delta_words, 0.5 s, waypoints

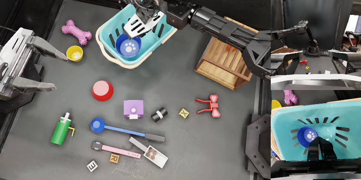R 1 619 389, -27 95 11, 71 12 69, 2. L -170 393 158, 97 -1 -26, -26 -8 -96, 70. Camera 700, -1 96 29, 100 1 0

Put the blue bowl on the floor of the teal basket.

R right 1 down 27 away 1 tipaway 0 close 2 L right 0
